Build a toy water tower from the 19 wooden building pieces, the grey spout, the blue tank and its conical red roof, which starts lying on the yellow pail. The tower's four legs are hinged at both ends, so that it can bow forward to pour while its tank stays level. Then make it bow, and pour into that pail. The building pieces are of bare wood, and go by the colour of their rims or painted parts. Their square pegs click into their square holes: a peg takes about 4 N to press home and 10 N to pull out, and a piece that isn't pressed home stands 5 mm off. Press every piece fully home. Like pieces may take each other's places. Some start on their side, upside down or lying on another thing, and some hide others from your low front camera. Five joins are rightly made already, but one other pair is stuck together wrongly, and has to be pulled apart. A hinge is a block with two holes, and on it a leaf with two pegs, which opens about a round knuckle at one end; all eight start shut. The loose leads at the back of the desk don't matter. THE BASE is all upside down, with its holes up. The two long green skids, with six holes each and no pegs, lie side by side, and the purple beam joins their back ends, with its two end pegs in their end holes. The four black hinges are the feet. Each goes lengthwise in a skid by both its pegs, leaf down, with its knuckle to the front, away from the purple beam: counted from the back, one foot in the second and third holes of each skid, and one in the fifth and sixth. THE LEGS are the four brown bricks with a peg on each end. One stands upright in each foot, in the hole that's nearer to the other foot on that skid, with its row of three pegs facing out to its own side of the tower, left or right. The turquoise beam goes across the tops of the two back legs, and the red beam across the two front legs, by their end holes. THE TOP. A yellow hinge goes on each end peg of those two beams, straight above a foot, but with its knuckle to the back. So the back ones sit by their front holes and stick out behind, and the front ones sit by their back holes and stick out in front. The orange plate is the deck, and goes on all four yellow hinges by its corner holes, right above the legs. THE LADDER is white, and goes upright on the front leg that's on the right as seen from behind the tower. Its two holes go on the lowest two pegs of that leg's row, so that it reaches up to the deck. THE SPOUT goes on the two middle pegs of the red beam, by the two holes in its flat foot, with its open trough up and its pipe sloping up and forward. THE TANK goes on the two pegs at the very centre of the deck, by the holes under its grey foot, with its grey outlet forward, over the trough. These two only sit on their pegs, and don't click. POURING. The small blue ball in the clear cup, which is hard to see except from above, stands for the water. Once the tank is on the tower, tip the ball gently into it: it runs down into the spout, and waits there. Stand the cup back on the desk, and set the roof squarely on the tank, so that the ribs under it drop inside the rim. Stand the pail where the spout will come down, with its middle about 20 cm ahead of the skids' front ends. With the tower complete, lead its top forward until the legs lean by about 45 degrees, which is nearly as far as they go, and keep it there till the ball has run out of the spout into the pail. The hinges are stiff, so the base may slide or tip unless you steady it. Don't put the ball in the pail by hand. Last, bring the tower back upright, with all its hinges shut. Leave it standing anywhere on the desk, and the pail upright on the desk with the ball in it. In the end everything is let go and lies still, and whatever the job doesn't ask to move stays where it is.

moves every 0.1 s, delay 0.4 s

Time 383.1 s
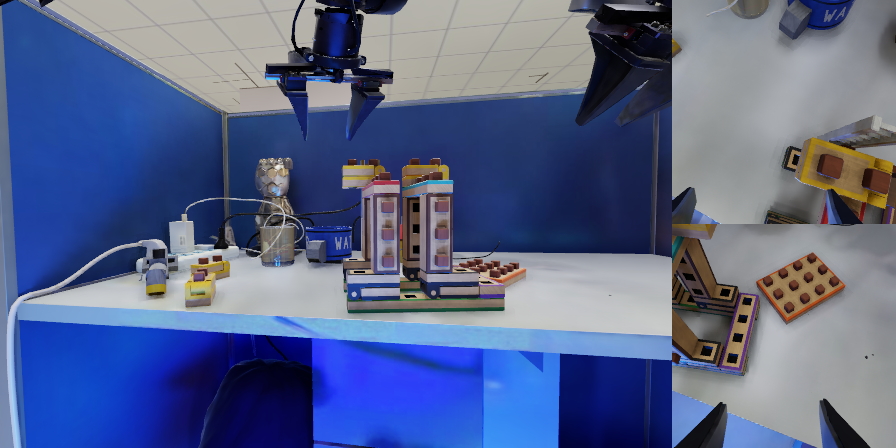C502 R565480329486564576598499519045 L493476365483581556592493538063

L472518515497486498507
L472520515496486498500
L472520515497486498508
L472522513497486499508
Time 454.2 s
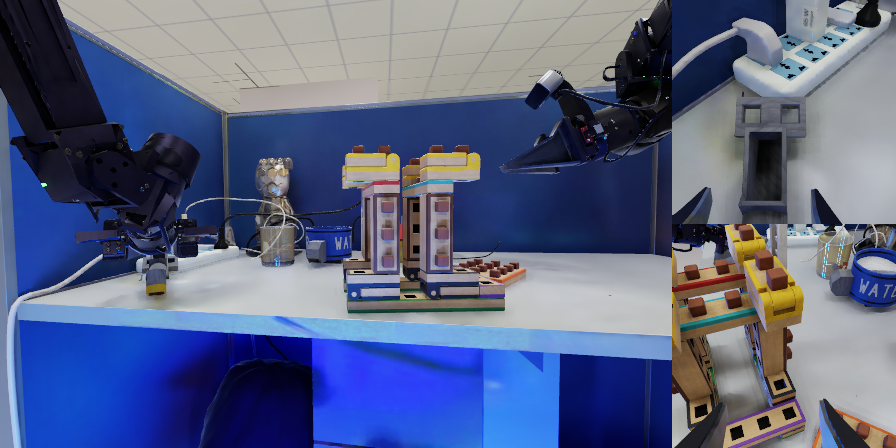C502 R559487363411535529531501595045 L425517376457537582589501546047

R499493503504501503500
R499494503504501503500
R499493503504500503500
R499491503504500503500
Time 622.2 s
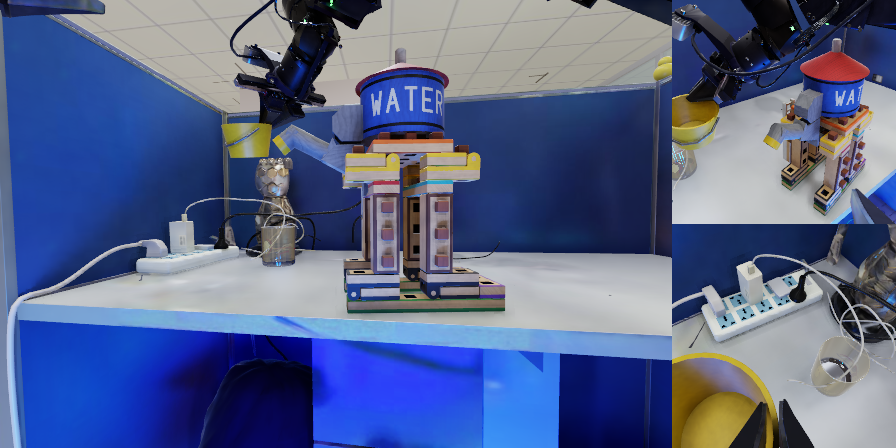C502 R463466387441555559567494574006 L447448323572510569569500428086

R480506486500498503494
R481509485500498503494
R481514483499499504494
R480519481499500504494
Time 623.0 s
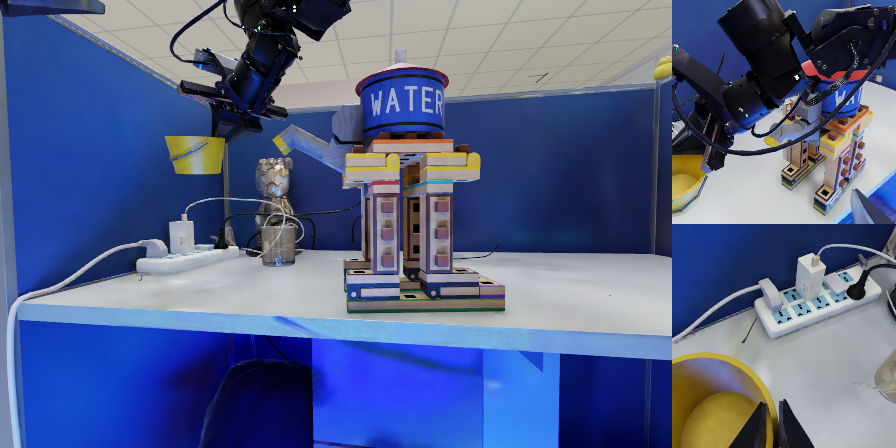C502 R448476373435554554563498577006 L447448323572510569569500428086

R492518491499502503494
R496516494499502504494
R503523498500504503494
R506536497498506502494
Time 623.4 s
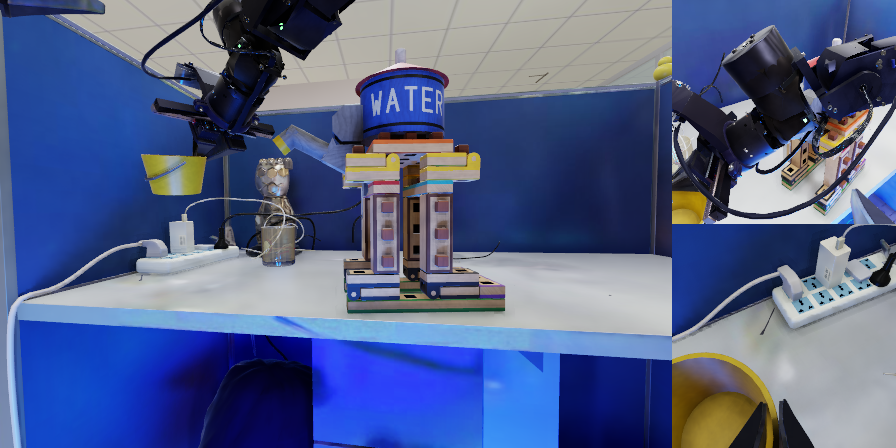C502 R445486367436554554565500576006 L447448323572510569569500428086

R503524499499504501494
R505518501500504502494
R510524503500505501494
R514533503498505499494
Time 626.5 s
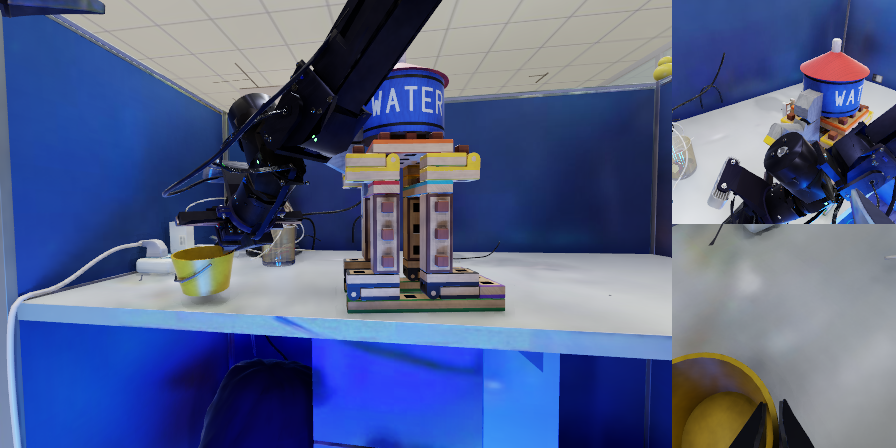C502 R457516366446558561575502566006 L447448323572510569569500428086

R500503501
R500503501
R500503501
R500503500
R500502500
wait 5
R499504500498500499494
R498506500496500499494
R499508499495500498494
R499508498495500498494
R499508498495499498494
R499508498495499499494
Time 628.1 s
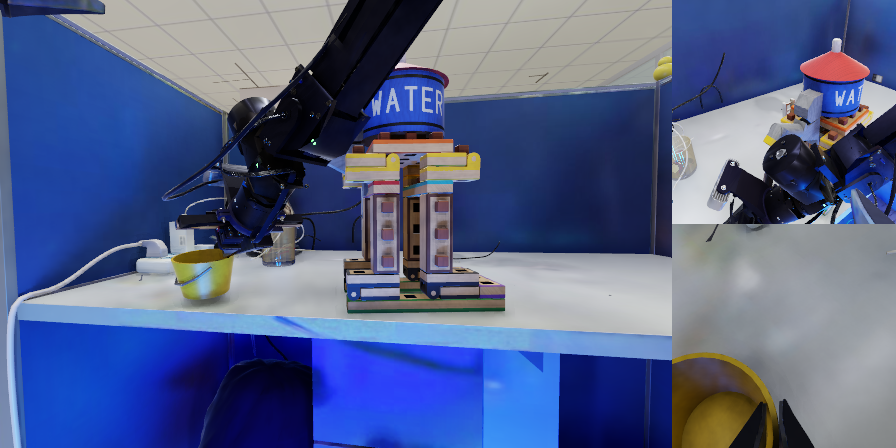C502 R457518366446559560576502565006 L447448323572510569569500428086

R500507498496499499494
R501506497497500499494
R501505497
R501505497
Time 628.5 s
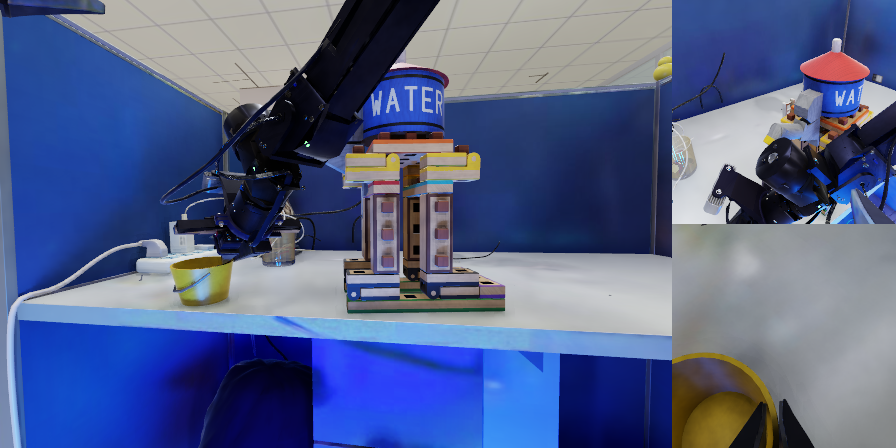C502 R457520366447563557576505565006 L447448323572510569569500428086

R501505497
R501505497
R501505498
R501505497
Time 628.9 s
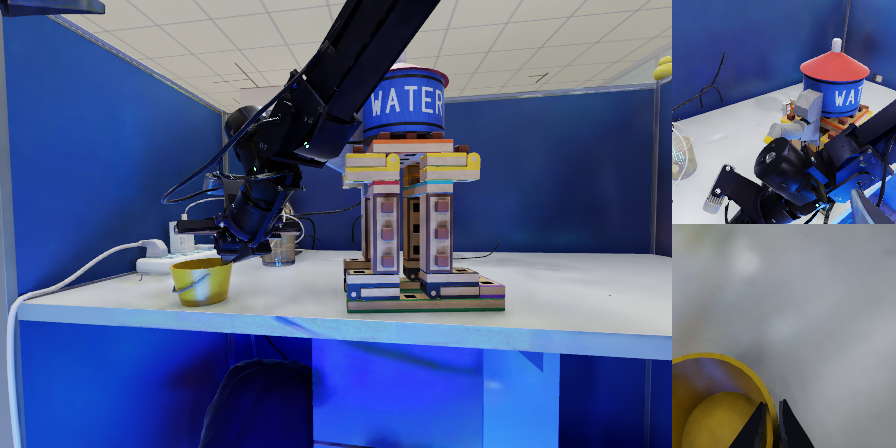C502 R457520366447563556576506565006 L447448323572510569569500428086

R501505497
R501505498
R501505497
R501504497
R501504497
R501505497
R501505497
R501504497
R501504498
R501505497
R501505497
R501505497
R501505497
R501505498
R501504498
R501504498
R501504498
R501504498
R501504498
R501504498499499498514
R501504498499499498514
R500502498500499499510
R499498500
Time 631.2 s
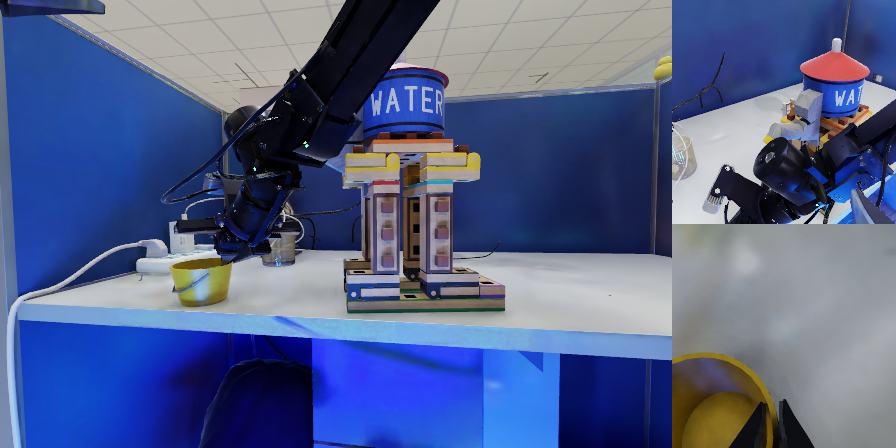C502 R457520366447564556576506564006 L447448323572510569569500428086

R499497501
R499497501
R499497501
R499497501
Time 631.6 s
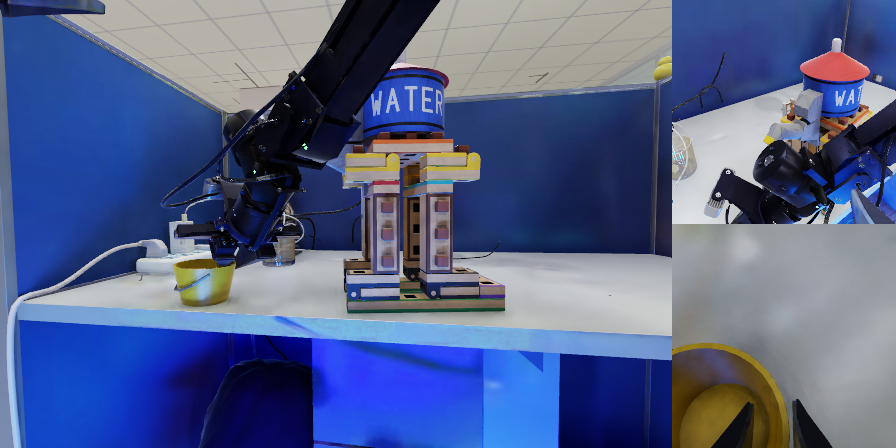C502 R457522365448566555576506565019 L447448323572510569569500428086

R499497501
R500497501
R500498501
R500498501
R500498501
R500498501
R500498501
R500498501
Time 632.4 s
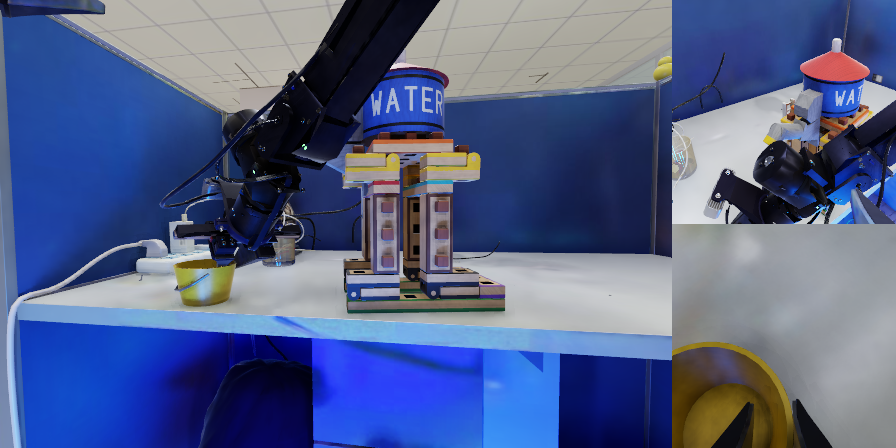C502 R457522365448566555576506565019 L447448323572510569569500428086

R500498501
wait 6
R504494496 L500486504498503503494
R508489492 L501472508497506505494
R508488492 L501473506497507505500
R510485486 L508484513496510506488
R514483478499500500500 L514490522495512508489
R511484481 L512493519496510507494
R506493476499502502500 L512500517497508506491
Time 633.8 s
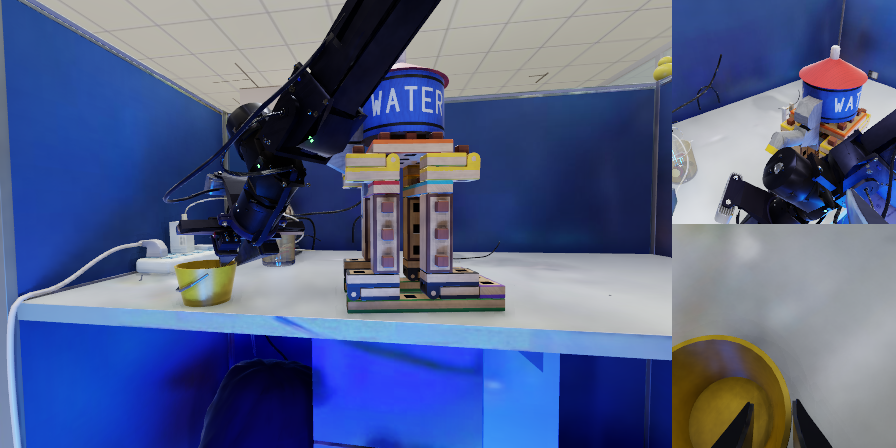C502 R459519363448565555576506565019 L447440326575515565565501424081

R504503468497503502500 L515500517498509506491
R501504461496503503500 L516502521497509507495
R499499476498503503500 L510502513498506506500
R507497480498504503500 L513505512499506505492
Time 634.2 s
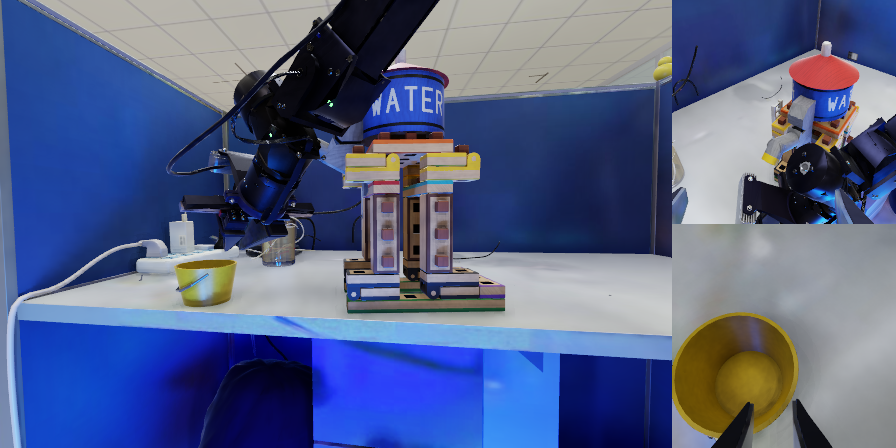C502 R463514355447565554575506566019 L451437335581525554555500417067

R516497475497505504500 L518507515499508506492
R519496470496505504500 L521510519498510507500
R510495480497504504500 L513508511499507505500
R515496484497505503500 L515509509499507505493
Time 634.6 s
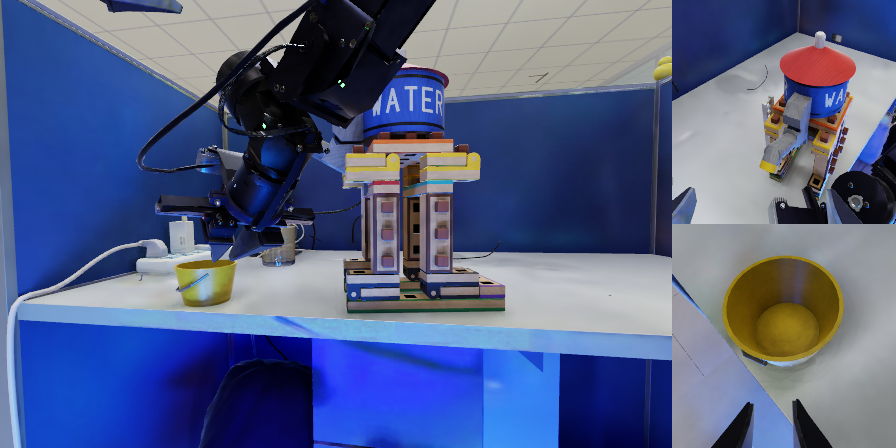C502 R465516343447567552576510564019 L457438342584532544546501411059

R525497481496506503500 L520510511499508505493
R530496477494506503500 L524515514498510506500
R520497485496504503500 L515511508499507505500
R522500487495505502500 L516512505500507505500
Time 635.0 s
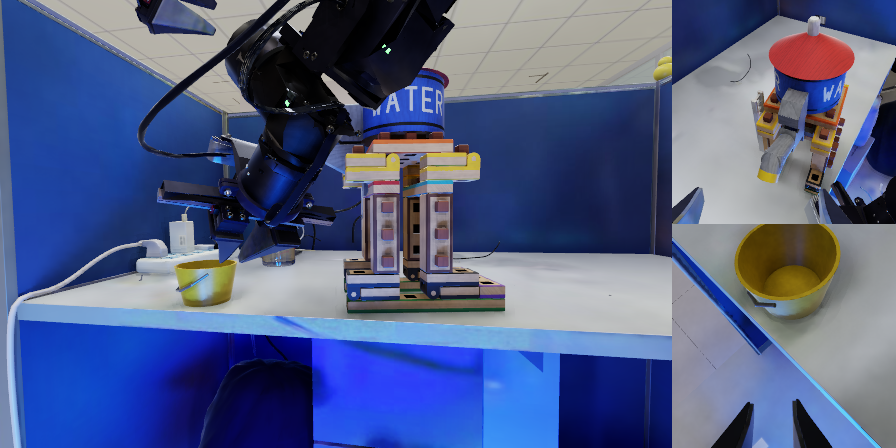C502 R471514333447567552578516560019 L463442348585539534537502407052

R528502485494506502500 L521513506500508505500
R534500483493506503500 L526519509499509506500
R524501488494505502500 L517514505499506504500
R524503488494505501500 L517513503499506504500
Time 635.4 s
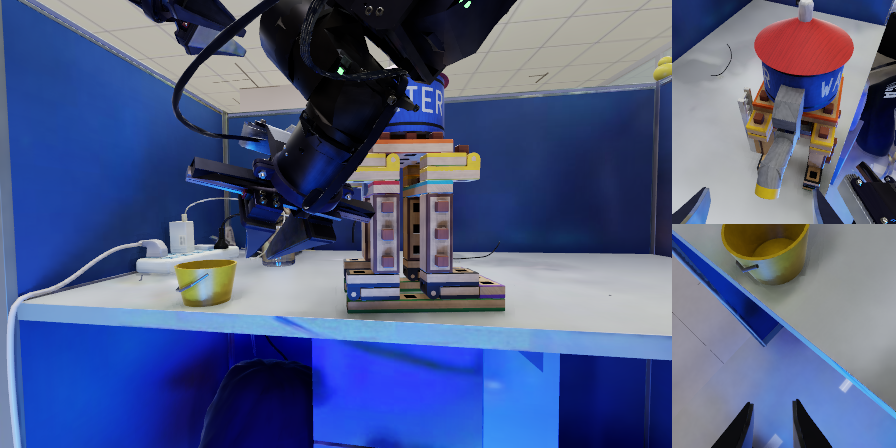C502 R480513327447568551581521555019 L471447353586545525527502404049

R530505488493506501500 L521514503500508504500
R536506486491507502500 L526520503499509505500
R525505490493505501500 L517515501499506503500
R526506490493506501495 L517512500500505503500
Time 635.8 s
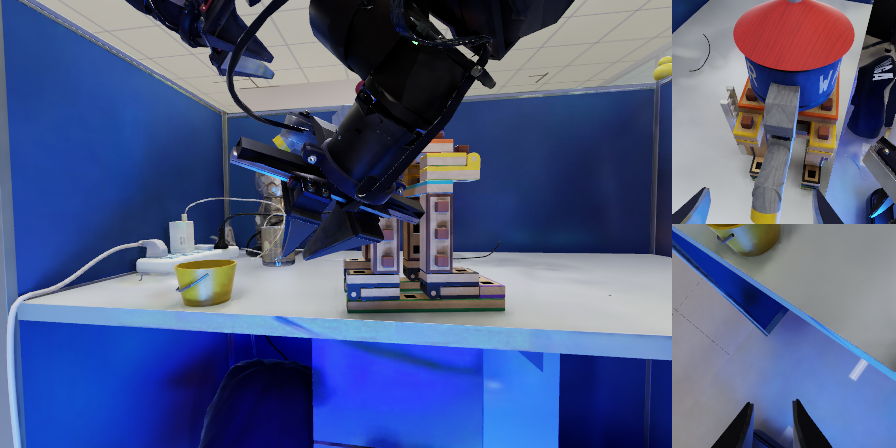C502 R489511321448569550583527549019 L478453356585550516518501402049

R532507489492507501495 L521514500500506503500
R537508487490508501500 L526520499499506503500
R526507491492506500500 L518515499499504502500
R526507490491507500500 L508503500
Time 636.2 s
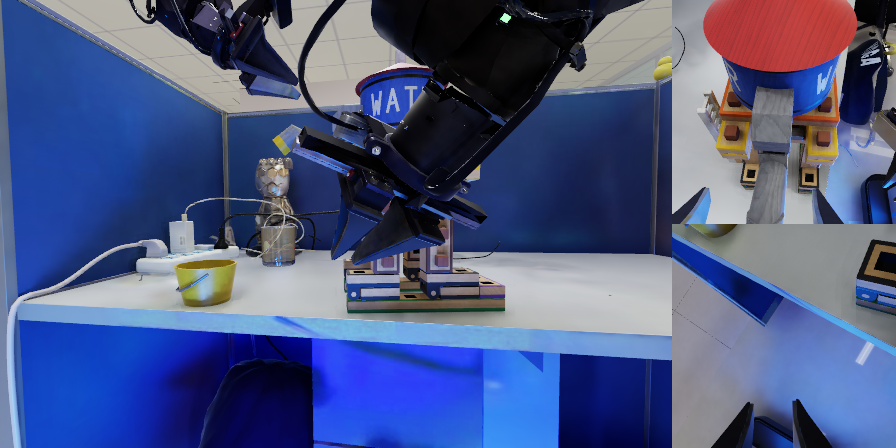C502 R501512318450571549585532541018 L486460357583554508509501400049

R532506490489509501500 L501497500
R536506489488510501500 L500496500
R536504488487511500495 L499497500
R537500488485512501495 L499497500
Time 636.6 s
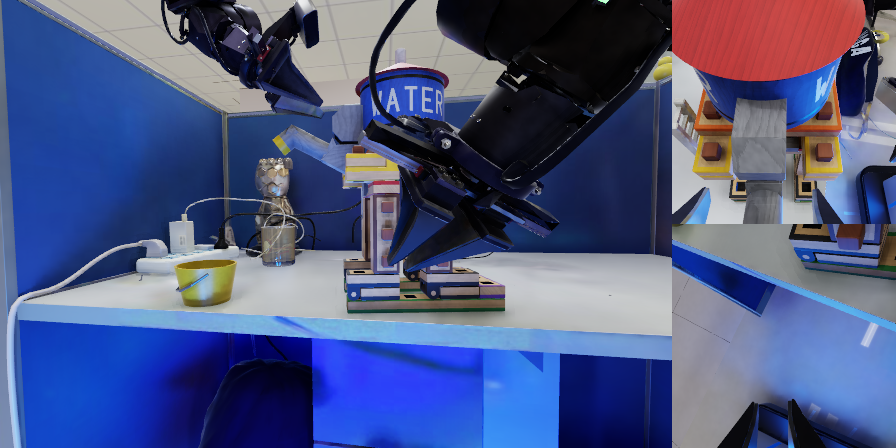C502 R512513314452574547588537530014 L494467357582557502503499400049

R527500491488509500500 L500496500
R523491493488510501500 L500497500
R525483495486512502500 L499497500
R519487496489509501500 L499497500
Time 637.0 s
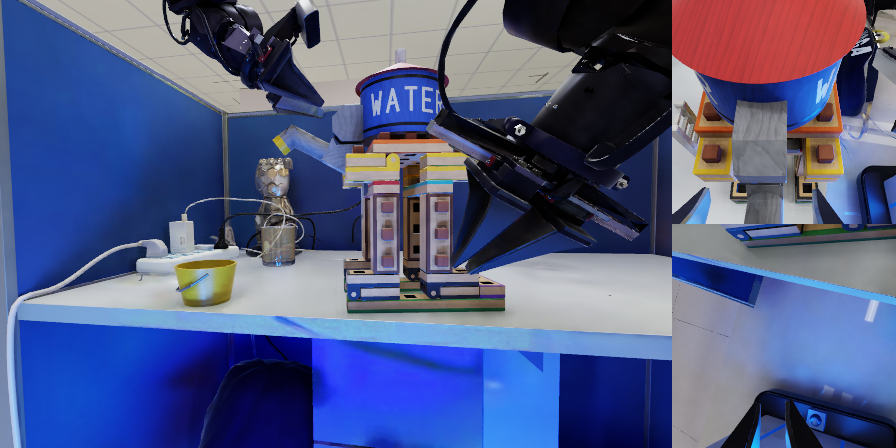C502 R527513311457580543590543510010 L494466357582557502503499400049

R515485497489508501500 L500497500
R516478501487510502500 L500497500
R515477503489510502500 L499498500
R512479505489508502500
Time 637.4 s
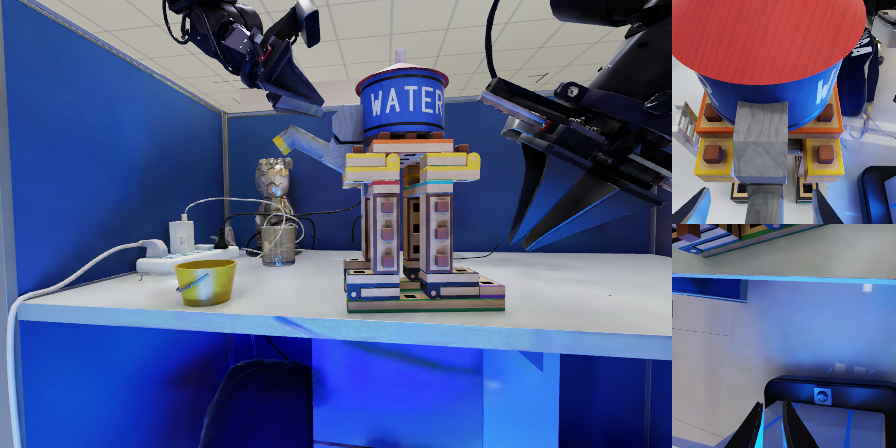C502 R536507311461583539589545491010 L494466357582557502503500400049

R512477510487509503500
R511476513488509503500
R509480516488508503500
R509482521488509504500
